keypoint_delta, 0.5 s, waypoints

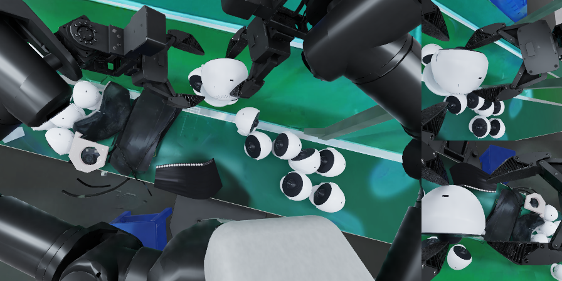R 36 475 234, -47 87 -11, -10 7 99, 84. L -15 449 226, 75 65 13, 1 18 -98, 92. Camera 932, -1 99 17, 100 1 0

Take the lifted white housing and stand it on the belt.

R467469494497501519501499480 L500500500500500500500500500
